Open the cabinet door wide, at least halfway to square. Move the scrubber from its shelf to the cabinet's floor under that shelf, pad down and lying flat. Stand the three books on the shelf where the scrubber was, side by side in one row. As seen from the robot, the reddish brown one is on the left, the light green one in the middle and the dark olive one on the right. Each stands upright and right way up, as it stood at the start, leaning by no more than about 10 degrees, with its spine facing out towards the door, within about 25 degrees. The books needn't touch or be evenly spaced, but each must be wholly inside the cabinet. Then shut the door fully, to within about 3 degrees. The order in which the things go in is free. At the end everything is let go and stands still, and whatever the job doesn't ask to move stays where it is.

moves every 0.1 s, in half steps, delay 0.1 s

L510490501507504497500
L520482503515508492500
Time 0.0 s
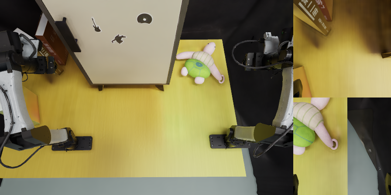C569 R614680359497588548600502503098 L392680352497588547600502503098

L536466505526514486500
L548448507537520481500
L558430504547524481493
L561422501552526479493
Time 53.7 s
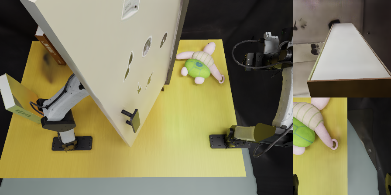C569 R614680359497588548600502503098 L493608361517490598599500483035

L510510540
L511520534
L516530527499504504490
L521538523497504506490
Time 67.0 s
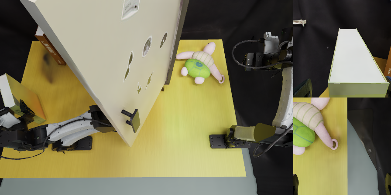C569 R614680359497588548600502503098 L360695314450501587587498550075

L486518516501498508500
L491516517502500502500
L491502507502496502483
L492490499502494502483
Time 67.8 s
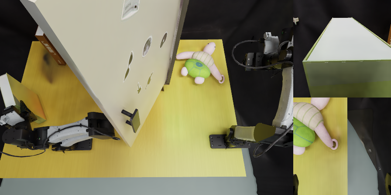C569 R614680359497588548600502503098 L359700317453501588588498547038

L494486497502494502463
L494486497499494504463
L494462497500496498490
L494438499501496494490
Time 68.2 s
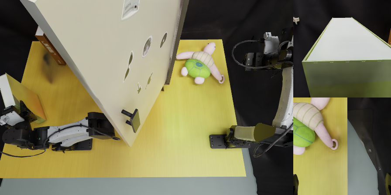C569 R614680359497588548600502503098 L359699317452501588588496548038

L499408508501500496490
L506392517500504502490
L511404524499508506490
L515420524499510508490
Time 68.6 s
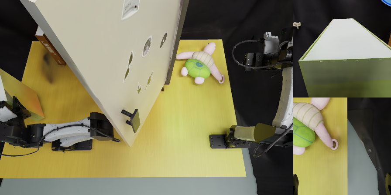C569 R614680359497588548600502503098 L359685319454501589589496546037

L508452515499506506490
L503472507
L500482500
L500482500499500506490
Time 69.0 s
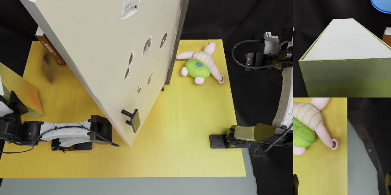C569 R614680359497588548600502503098 L360681321456502590590495544037

L500480500499500508490
L500478502499500510490
L502478500499500510490
L502482500499500510490
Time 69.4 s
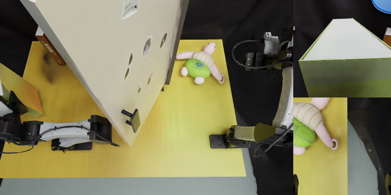C569 R614680359497588548600502503098 L360680321456502590590495544037

L502490500499500508490
L500494500
hold
hold
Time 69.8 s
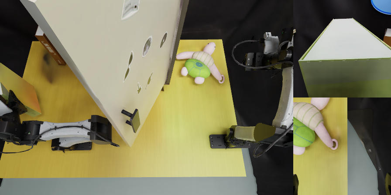C569 R614680359497588548600502503098 L360679321456501590590497544037

hold
hold
hold
hold
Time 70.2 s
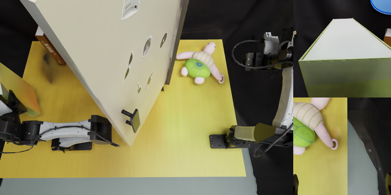C569 R614680359497588548600502503098 L360679321456501590590499544037

hold
L506482515499500492490
L512464530498502486490
L536438544496506483490
L552432544495506481490
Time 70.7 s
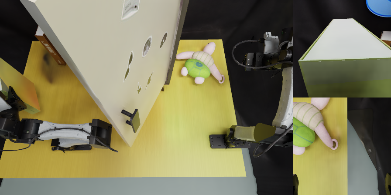C569 R614680359497588548600502503098 L364671326461501592592499539037

L574440533495506481490
L586448522493506481490
L580468505493504481490
L572480494492502483490
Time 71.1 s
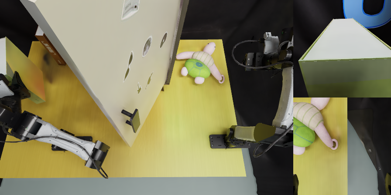C569 R614680359497588548600502503098 L381656332473502596596499527037

L560490488492500485490
L540500490492498485490
L553484469494502487490
L564466449495502491490
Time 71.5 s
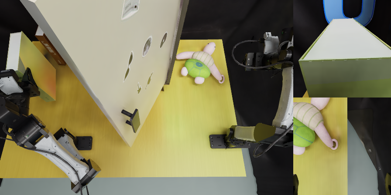C569 R614680359497588548600502503098 L392652331481505598598497519037

L583444429497506495490
L600434424498512498490
L588444426498526498490
L569458431497540495490
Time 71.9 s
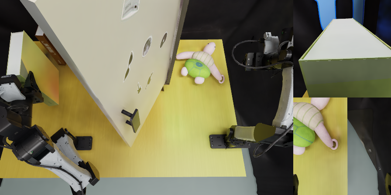C569 R614680359497588548600502503098 L407635318485499599599502515037

L541474453493548491490
L507478477489532492490
L492478503487522494490
L498474512489526494490
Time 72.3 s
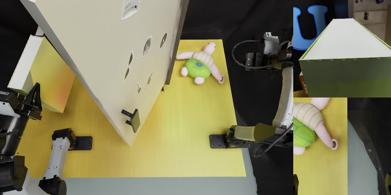C569 R614680359497588548600502503098 L417627307520497598598502481037

L502460529492534497490
L502448543496536497490
L526436568497528495490
L549434592496512497490
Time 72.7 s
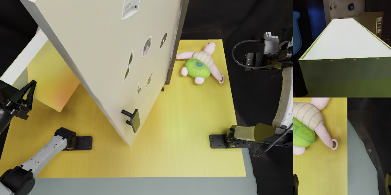C569 R614680359497588548600502503098 L422617308552497585585501448037

L543450609494486497490
L539460609496484497490
L531464595501486496490
L515462563505488493490
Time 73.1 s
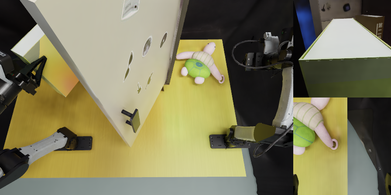C569 R614680359497588548600502503098 L430613326546504589589501454037

L523454552510488489490
L533454551510484489490
L541452563508480489490
L523464564505474491490
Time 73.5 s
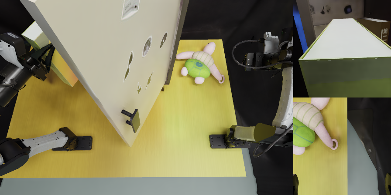C569 R614680359497588548600502503098 L437608332547502588588502453037

L522474570503468490490
L530478561503470490490
L542470561506472489490
L526468546508474487490
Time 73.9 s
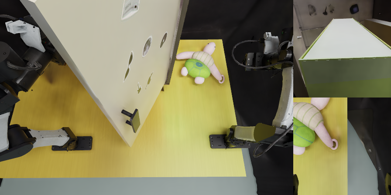C569 R614680359497588548600502503098 L446607344536504593593504464037

L528474546508472487490
L534480545506474487490
L547478551506472487490
L538484544506478489490
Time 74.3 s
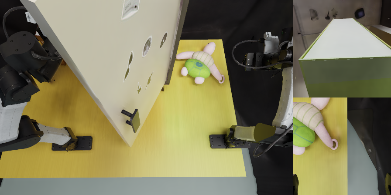C569 R614680359497588548600502503098 L454605352526501597597503474037

L543496541503480490490
L545502539503482492490
L555500542505480491490
L544500535503486490490
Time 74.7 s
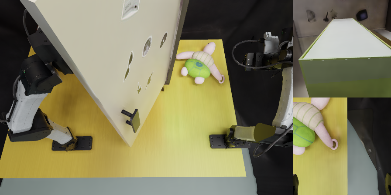C569 R614680359497588548600502503098 L464606358518500598598502482037

L545512539503488494490
L545514539503492494490
L540510534503492494490
L534510543503496494490
